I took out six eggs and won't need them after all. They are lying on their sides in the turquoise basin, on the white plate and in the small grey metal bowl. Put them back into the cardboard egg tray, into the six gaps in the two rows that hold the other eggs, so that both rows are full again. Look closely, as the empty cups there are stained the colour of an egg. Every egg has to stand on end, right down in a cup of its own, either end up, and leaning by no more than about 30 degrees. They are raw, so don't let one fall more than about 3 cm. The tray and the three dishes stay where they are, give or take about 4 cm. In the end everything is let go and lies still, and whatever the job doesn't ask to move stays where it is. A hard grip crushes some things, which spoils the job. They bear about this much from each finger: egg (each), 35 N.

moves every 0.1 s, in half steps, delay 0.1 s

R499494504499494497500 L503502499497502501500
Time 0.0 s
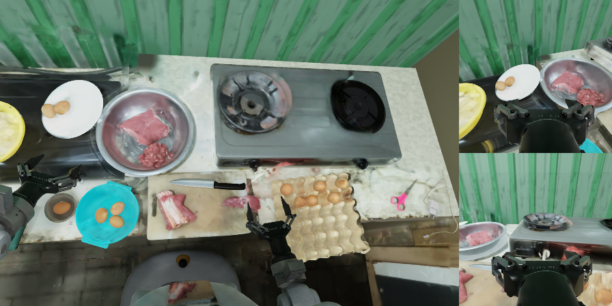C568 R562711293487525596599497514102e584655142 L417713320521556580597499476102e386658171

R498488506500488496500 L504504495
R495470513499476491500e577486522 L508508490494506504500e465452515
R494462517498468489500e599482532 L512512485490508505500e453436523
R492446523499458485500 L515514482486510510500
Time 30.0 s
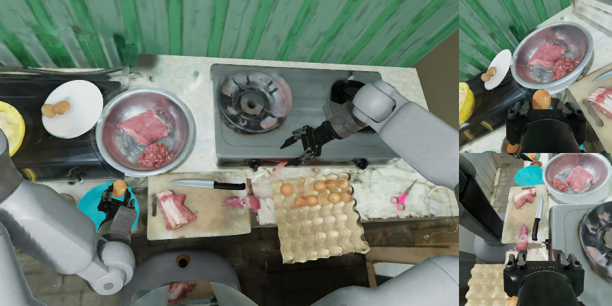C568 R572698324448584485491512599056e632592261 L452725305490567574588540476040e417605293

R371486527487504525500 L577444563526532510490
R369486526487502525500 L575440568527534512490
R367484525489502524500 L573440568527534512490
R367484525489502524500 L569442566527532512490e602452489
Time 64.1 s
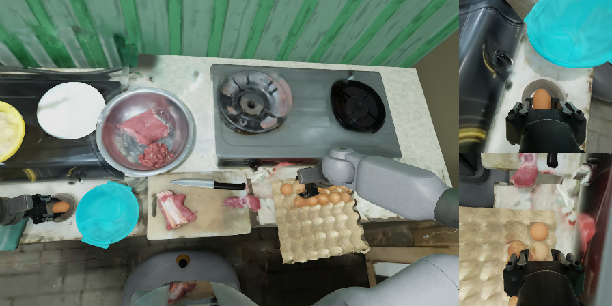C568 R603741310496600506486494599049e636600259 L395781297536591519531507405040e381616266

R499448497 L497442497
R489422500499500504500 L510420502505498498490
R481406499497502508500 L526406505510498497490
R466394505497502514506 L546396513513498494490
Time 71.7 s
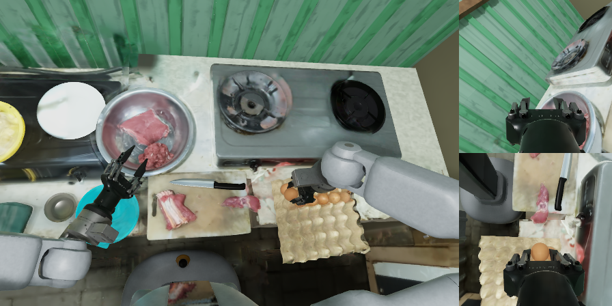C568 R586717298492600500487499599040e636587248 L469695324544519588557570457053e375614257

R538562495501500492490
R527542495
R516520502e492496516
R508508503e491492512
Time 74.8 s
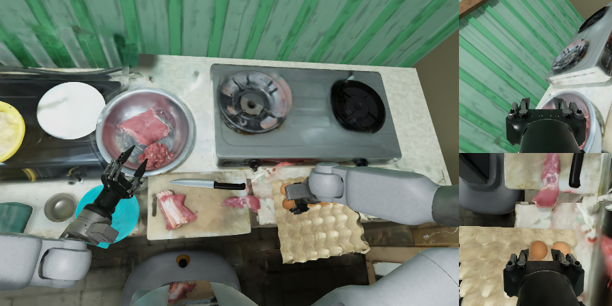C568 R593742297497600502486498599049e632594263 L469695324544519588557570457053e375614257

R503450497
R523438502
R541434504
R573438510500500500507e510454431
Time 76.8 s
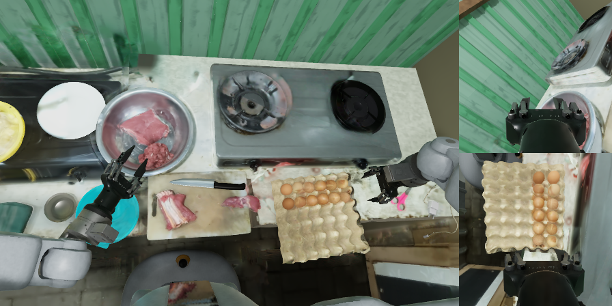C568 R646709302497600502487498599069e636578234 L469695324544519588557570457053e375614257

hold
hold
hold
hold
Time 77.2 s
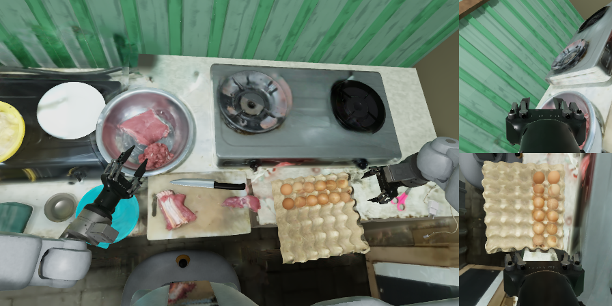C568 R646709302497600502487498599069e636578234 L469695324544519588557570457053e375614257

hold
hold
hold
hold
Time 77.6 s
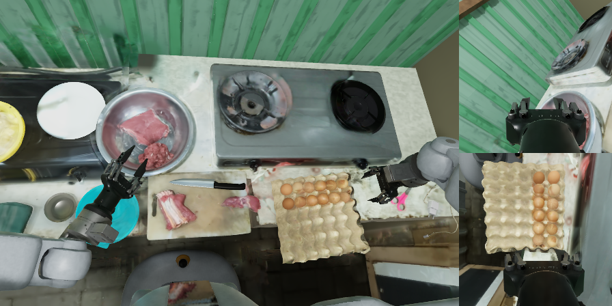C568 R646709302497600502487498599069e636578234 L469695324544519588557570457053e375614257

done
